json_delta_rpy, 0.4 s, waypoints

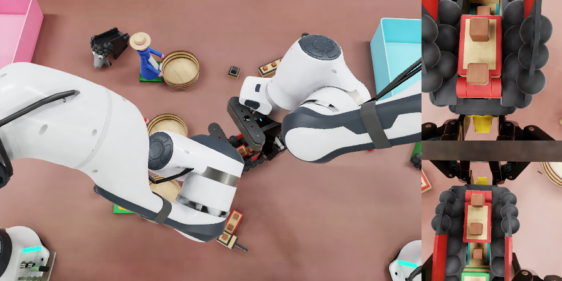R 289 -85 123, -13 22 -97, 86 52 0, 73. L 235 7 49, 17 -30 -94, -86 -50 0, 31. Camera -4 -1 896, 36 3 -93, 3 -100 -2

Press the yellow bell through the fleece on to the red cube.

{"right": {"position": {"x": -13.0, "y": 18.5, "z": 1.2}, "rotation": {"roll": 1.5, "pitch": 0.5, "yaw": 0.5}, "grip": 0.37}, "left": {"position": {"x": 6.9, "y": -15.0, "z": -2.9}, "rotation": {"roll": -2.6, "pitch": -1.0, "yaw": 1.5}, "grip": 0.00}}
